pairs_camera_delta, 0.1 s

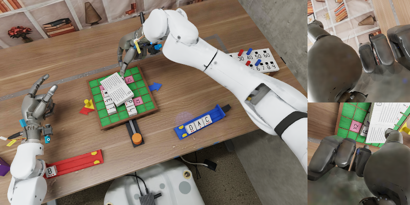R -110 -122 767, -14 78 60, 17 62 -77, 50, tips -68 -134 232, -64 -196 233, -30 -138 133, -6 -138 135, 8 -150 123. L -346 -61 734, 72 -66 22, -57 -39 72, 94, tips -80 113 220, -84 227 218, -35 150 122, -17 156 123, 5 158 114. Camera 783, 0 -44 -90

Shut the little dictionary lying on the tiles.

R: position x=-29 y=+2 z=+0 rotation rx=-1.3 ry=-1.3 rz=-1.3 grip=-1 index index_x=+0 index_y=+0 index_z=+0
